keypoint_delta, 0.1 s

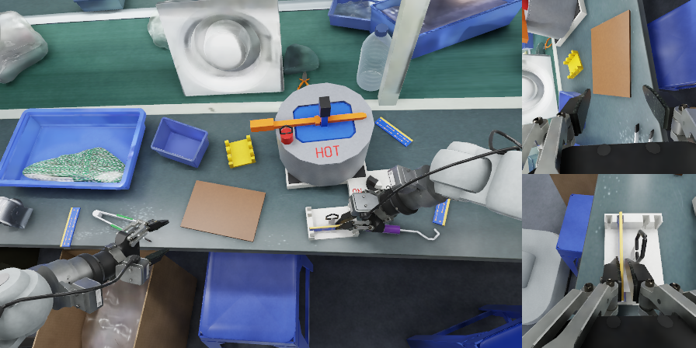R 79 822 269, -63 78 -3, -6 -1 100, 12. L -297 727 231, 43 71 56, -13 66 -74, 61. Camera 850, -11 89 45, 99 12 0

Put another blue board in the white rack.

R500498500500500492499500505 L474507500478497523493496505
